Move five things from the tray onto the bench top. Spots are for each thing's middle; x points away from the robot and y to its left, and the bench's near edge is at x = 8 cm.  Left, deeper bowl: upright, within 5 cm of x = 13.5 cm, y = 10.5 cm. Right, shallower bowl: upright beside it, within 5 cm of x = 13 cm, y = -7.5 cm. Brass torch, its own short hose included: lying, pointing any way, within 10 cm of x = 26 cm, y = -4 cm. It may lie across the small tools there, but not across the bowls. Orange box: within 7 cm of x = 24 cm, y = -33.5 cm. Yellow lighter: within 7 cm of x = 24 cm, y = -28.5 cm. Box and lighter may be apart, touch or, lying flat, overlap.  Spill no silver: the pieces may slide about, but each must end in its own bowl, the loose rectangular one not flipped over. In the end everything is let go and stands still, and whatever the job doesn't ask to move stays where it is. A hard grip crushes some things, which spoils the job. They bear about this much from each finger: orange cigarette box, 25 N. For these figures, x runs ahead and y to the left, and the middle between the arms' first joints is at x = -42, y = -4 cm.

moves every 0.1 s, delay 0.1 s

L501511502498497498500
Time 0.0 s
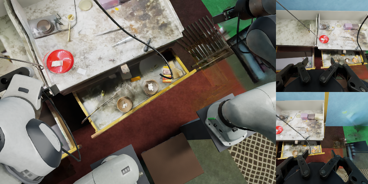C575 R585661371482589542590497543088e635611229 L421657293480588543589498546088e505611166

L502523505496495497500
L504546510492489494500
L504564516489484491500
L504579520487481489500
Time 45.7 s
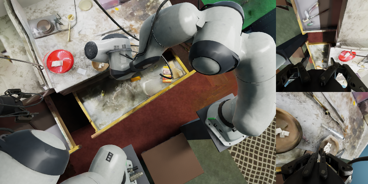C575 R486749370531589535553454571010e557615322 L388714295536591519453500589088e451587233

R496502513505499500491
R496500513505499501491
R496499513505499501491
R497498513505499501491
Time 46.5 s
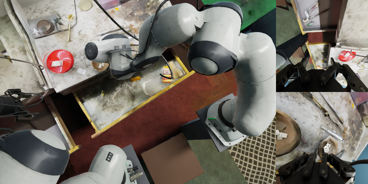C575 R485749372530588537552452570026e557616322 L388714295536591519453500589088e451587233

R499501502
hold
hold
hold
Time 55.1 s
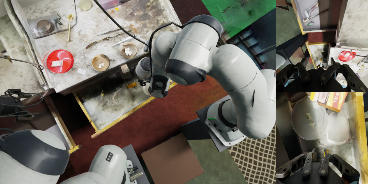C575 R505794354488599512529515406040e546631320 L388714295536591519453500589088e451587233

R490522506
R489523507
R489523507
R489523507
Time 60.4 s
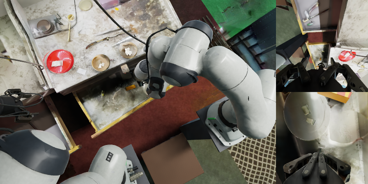C575 R502802355487598513529516406000e543639321 L388714295536591519453500588088e451587233

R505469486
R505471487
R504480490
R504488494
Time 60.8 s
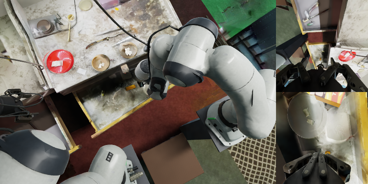C575 R502795352486598512528516405000e544633319 L388714295536591519453500588088e451587233

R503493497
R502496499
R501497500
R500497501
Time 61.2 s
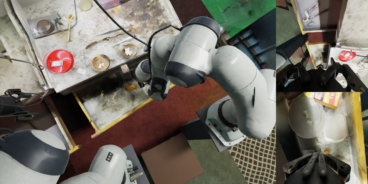C575 R503794351486598512529516405000e545631318 L388714295536591519453500588088e451587233

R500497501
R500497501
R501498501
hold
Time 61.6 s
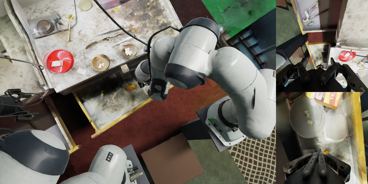C575 R503793351486598513529517406000e545630317 L388714295536591519453500588088e451587233

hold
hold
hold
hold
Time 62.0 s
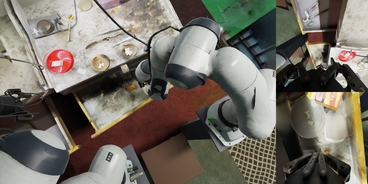C575 R503793351487598513529517406000e545630317 L388714295536591519453500588088e451587233

hold
R499503488500500500539
R499504477500499500539
R489506467500499501537
R478508462500499501523
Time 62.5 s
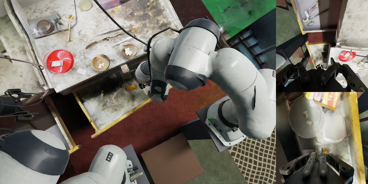C575 R504793348487598513530516406022e544630315 L388714295536591519453500588088e451587233

R474507469500500502510
R474508478
R481508490
R486509499
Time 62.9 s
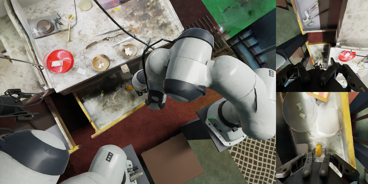C575 R498793338487598513532517407039e541630308 L388714295536591519453500588088e451587233

R490509503
R492509503
R492509502
R492509502
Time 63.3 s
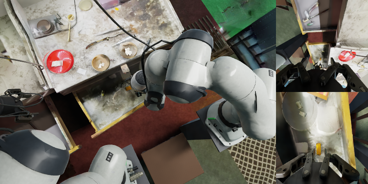C575 R497793338487598513532517407039e541630307 L388714295536591519453500588088e451587233

R493510502
R495509501
R497508500
R498504499
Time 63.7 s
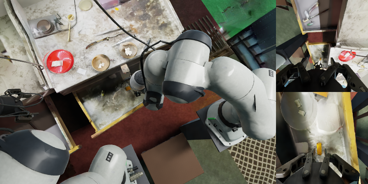C575 R496795339487598513530517406039e540632307 L388714295536591519453500588088e451587233

hold
R499498499
R500496499
R500497500
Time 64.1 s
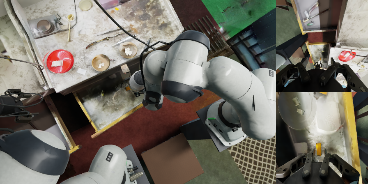C575 R495796339486598513530516406039e540633308 L388714295536591519453500588088e451587233

R500497500
R501497500
R501497499
R502497499
R502497499
R502498499
R502498499
R502498499
R502498499
R502498499
R502498499
R502498499
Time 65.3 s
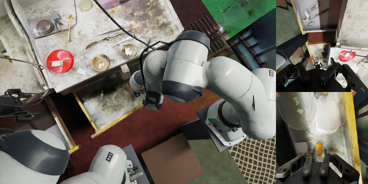C575 R495796339486598513529517406039e540633308 L388714295536591519453500588088e451587233

R501498499
hold
hold
hold
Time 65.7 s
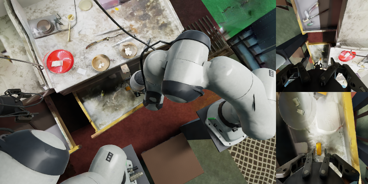C575 R496795338486598513529517406039e540632308 L388714295536591519453500588088e451587233

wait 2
R499503502
R498505503
R496508505
R495510506500501499500
R495510506
R494513507
R493516507
R492518507
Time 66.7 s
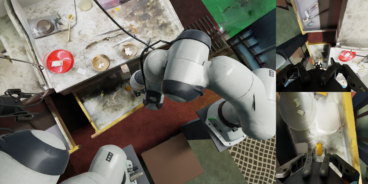C575 R496795339486598513529516406039e540632308 L388714295536591519453500588088e451587233

R492520506
R492522506
R492522505
R492523506
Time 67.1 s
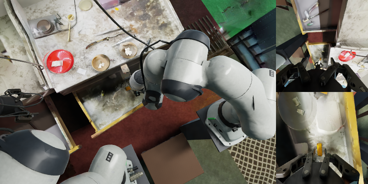C575 R495797340486598513529516406039e540634309 L388714295536591519453500588088e451587233

R492522506
R493522506
R493520505
R493517505
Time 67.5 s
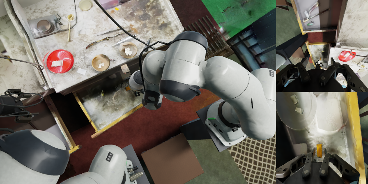C575 R495799340487598513529516406039e539636309 L388714295536591519453500588088e451587233

R493515505
R493513505
R494513504
R494513504
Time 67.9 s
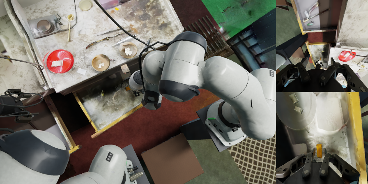C575 R495800340487598513529516406039e538637309 L388714295536591519453500588088e451587233

R495512504
R497510503
R498506502
R499502501
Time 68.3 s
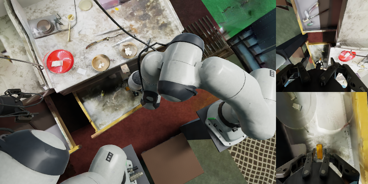C575 R493803341487598513529516406039e538640310 L388714295536591519453500588088e451587233

hold
R500496500
R501496499
R502497499
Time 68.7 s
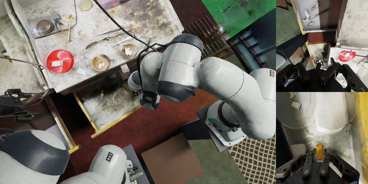C575 R493804341487598513529516406039e537641310 L388714295536591519453500588088e451587233

R502497499
R502497499
R502497499
R502497499
R502497499
R502497499
R502497499
R502497499
R502497499
R502498499
R502498499
hold
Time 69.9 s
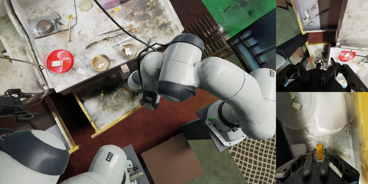C575 R493803341487598513529516406039e538640310 L388714295536591519453500588088e451587233

hold
hold
hold
hold
R499501500500500501461
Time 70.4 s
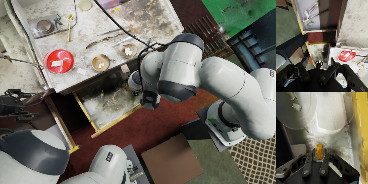C575 R494803341487598513529516406039e538640310 L388714295536591519453500588088e451587233

R499501500500500501461
R499501500500500501464
R499501500500500501479
R499501501500500501479
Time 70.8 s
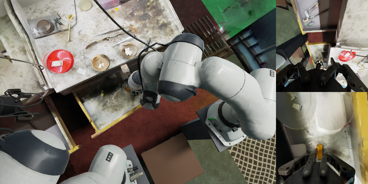C575 R494803341487598513529516406021e538640310 L388714295536591519453500588088e451587233

R499501501500500501479
hold
hold
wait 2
R502495497
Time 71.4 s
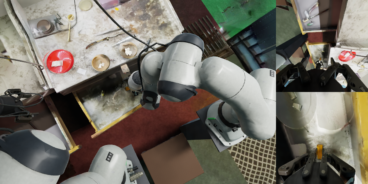C575 R493803341486598513529516406021e538640310 L388714295536591519453500588088e451587233

R504488494
R509479488
R513470482
R513468482
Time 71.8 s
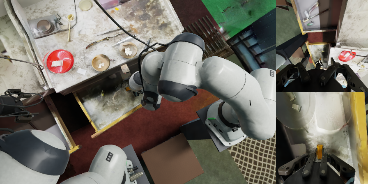C575 R494801340485598513528516406021e538638310 L388714295536591519453500588088e451587233

R513470483
R509478488
R506485493
R503491498
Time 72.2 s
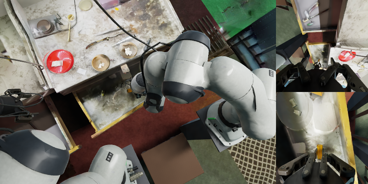C575 R497795335485598512528516405021e540632307 L388714295536591519453500588088e451587233

R502495500
R501496500
R500496500
R500496500
R500496500
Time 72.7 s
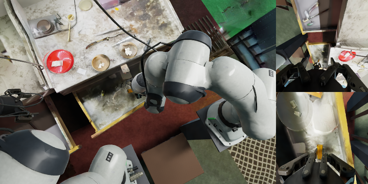C575 R498794335486598512528516405021e540631306 L388714295536591519453500588088e451587233

R501496501
R501498501
hold
hold
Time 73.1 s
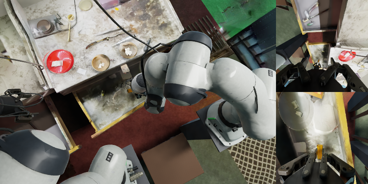C575 R498793335485598513529517406021e540630305 L388714295536591519453500588088e451587233

hold
hold
hold
hold
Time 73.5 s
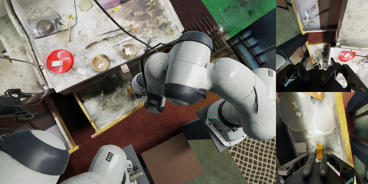C575 R498793335486598513529517406021e540630305 L388714295536591519453500588088e451587233

hold
R499488500500497499490
R500477500500493499490
R501452501499486499490
R505430501499479499490
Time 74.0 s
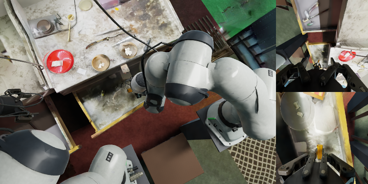C575 R497791335486598513531517407021e543626305 L388714295536591519453500588088e451587233

R509412501498475498490
R512401501498473498490
R515397503498471498490
R517398506498469499490
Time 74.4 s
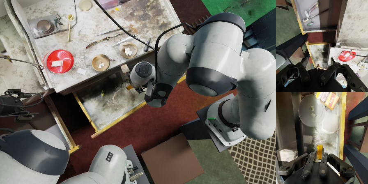C575 R497769336486599508552514416021e557609308 L388714295536591519453499588088e451587233

R526409519499468499490
R524438520500476500490
R528449530500477500490
R519470521500483500490
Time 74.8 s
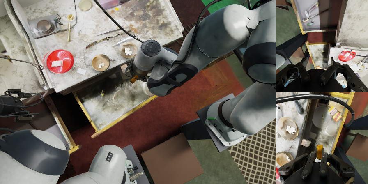C575 R504743340487599502574511433021e582592308 L388714295536591519453499588088e451587233

R525475532499480500490
R533476547500477500490
R542477563500475501490
R546478575500475501490
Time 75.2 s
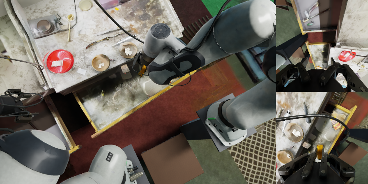C575 R514736349489599497586508450021e591588305 L388714295536591519453499588088e451587233

R538481582500475501490
R528485587500475501490
R509493593500477501490
R496502598500478500490
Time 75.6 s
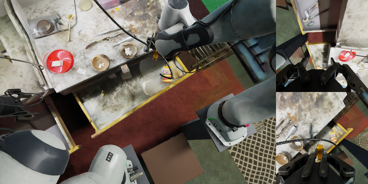C575 R530730370491599494596507473021e596587307 L388714295536591519453499588088e451587233

R481515601499480500490
R470525603498481500490
R465532605497483500490
R464534607498484500490
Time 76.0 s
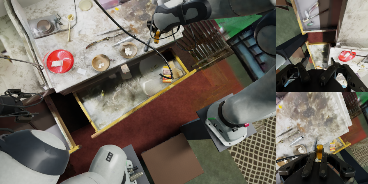C575 R529729394493600493600506493021e595594322 L388714295536591519453499588088e451587233

R467537599499486500490
R470538591500487500490
R478543567500491500490
R485546547501494500490
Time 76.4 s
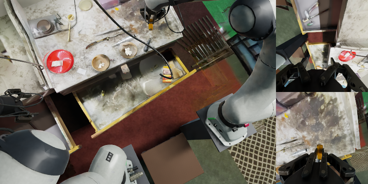C575 R522736417494599489600507506021e590608341 L388714295536591519453499588088e451587233

R491541531501496499490
R496533523502497499490
R497523521503498499490
R499517521503499499490
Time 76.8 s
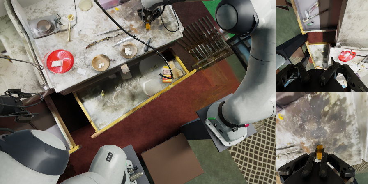C575 R519746422494599487599507509021e586618348 L388714295536591519453499589088e451587233

R499515521504499500490
R500516521504499500490
R499516520504499500490
R499515520504499500490
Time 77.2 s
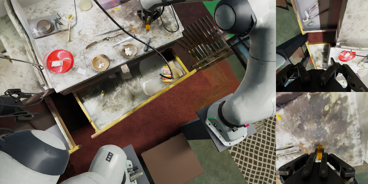C575 R519748422495599487599507509021e586619349 L388714295536591519453499589088e451587233

R499513520504499500515
R499512520504499500515
R499511520504499500515
R499511517503499500507
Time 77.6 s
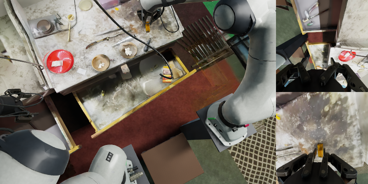C575 R519749423495599488599506510033e585620349 L388714295536591519453499589088e451587233

R498509512
R498505507
R498501503
R499497500
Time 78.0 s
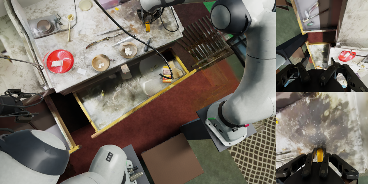C575 R519752427495599490599506510036e585623351 L388714295536591519453499589088e451587233

R500496498
R501496497
R502497497
R503497497
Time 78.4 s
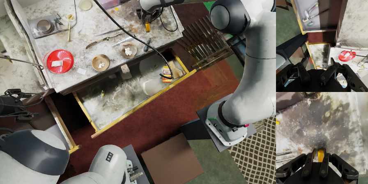C575 R518752428495599490599506510036e585624352 L388714295536591519453499589088e451587233

R503497497
R503497497
R503497497
R503497497
R503498497
R503499496
R503500496
R502500497
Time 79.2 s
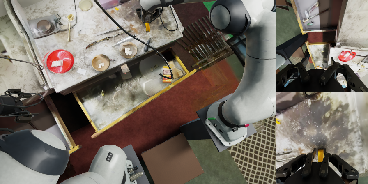C575 R518751427495599490599506511036e585623351 L388714295536591519453499589088e451587233

R502500498
hold
hold
hold
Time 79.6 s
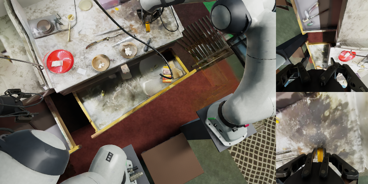C575 R519751427495599490599506511036e585622351 L388714295536591519453499589088e451587233

hold
R500489502
R500477503
R510461494
R519448483
R534460460499501501532
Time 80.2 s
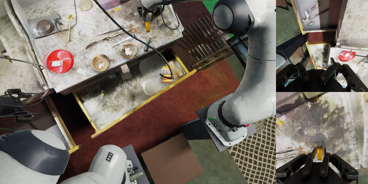C575 R521746427496600491599505510036e586619349 L388714295536591519453499589088e451587233

R545476439499502501532
R554492424500502501530
R557502418501502502517
R557504417
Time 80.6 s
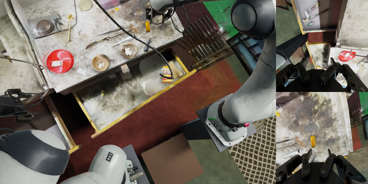C575 R533738414497600491600504509066e593605338 L388714295536591519453499589088e451587233

R557502419501502502500
R555499422502502502500
R554497425503502502500
R552505429504503501500
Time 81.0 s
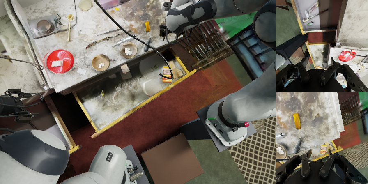C575 R551742389497599490600504508068e599593324 L388714295536591519453499589088e451587233

R551513432505504501500
R539536448507506500500
R527556463508508499500
R509573481508509499500
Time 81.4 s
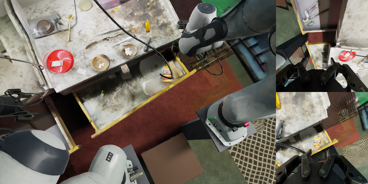C575 R567748369497600494600503504068e600589314 L388714295536591519453499589088e451587233

R493587491507511499500
R471591492504509500500
R457592490503507499500
R451578491501504499500
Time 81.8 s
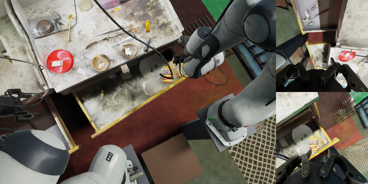C575 R568767362498600502600502496068e591598328 L388714295536591519453499589088e451587233

R450564494501503499500
R460546500502503500500
R469531504502503500500
R480519507502503500500
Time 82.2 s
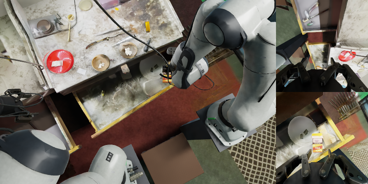C575 R556784356499600501600501495068e574613337 L388714295536591519453499589088e451587233

R488512509502503500500
R491508509502503501500
R493508508502503501500
R493508507502503500500
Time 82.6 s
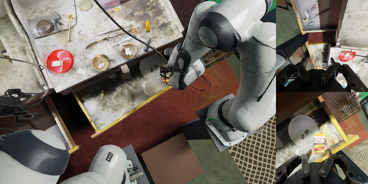C575 R554786357499600502600501495068e571616338 L388714295536591519453499589088e451587233

R494508507502503500500
R494508506
R495507504
R497506502
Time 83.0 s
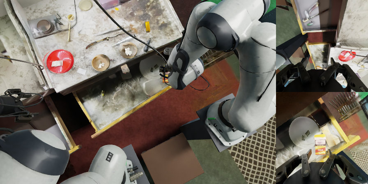C575 R553787358499600503600501493068e570617338 L388714295536591519453499589088e451587233

R499503501
hold
R501498500
R501497500
